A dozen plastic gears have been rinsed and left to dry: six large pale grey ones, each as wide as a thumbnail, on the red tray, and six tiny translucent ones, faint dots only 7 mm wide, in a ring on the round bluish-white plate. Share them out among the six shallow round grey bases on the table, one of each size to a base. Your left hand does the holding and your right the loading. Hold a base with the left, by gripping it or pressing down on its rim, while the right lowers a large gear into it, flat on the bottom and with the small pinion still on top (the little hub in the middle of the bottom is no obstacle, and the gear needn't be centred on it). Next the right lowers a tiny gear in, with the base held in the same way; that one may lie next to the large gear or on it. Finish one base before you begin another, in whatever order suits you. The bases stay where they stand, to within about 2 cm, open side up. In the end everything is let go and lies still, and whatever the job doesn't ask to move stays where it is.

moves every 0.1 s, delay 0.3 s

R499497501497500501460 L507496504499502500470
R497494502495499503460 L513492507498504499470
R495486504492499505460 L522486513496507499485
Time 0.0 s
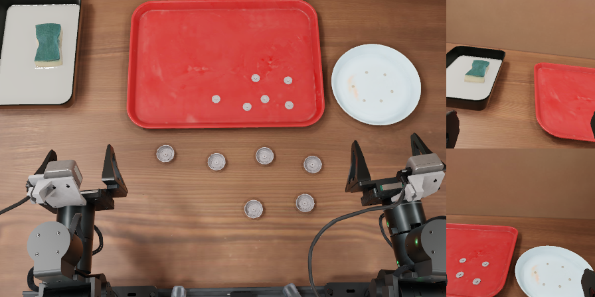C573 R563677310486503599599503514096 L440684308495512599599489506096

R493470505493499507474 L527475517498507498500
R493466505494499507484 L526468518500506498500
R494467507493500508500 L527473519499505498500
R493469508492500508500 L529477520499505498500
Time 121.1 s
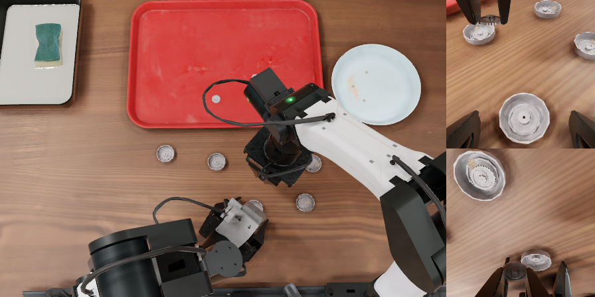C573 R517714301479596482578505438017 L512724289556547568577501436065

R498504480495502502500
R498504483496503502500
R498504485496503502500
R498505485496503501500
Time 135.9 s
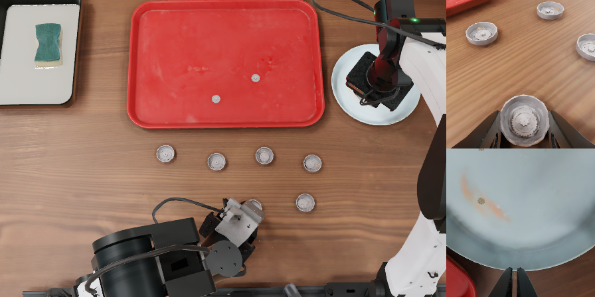C573 R567712340499600505578504438005 L512724290556546569577501437035

R460492463495502508496
R461493463494502508496
R461493462494502509496
R460493462494502509496
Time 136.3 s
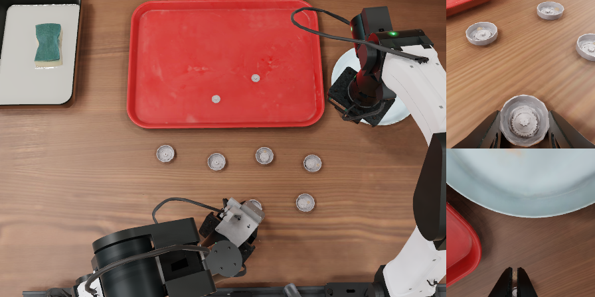C573 R556711331494600499578505438005 L512724290556546569577501437035

R461493462494502508496
R461493462494502508496
R462494460493502508496
R463494461493503508496
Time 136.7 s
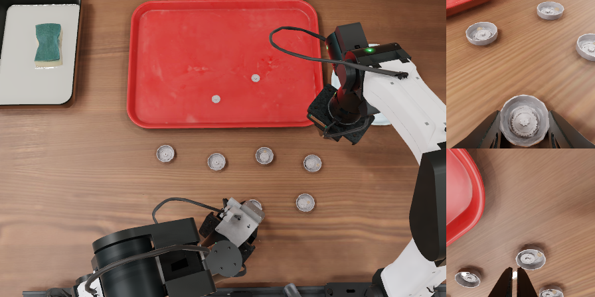C573 R547711323489599494578505438005 L512724290556546569577501437035

R463496461493503508496
R463498460493503508496
R464499461493503507496
R465502462493503507496
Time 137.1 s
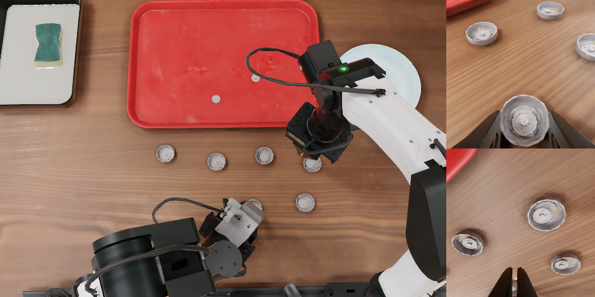C573 R535711312483598487579506438005 L512724290556546569577501437035

R468504464493503506496
R472504466493503505496
R479501473494503504496
R484503477495503503496
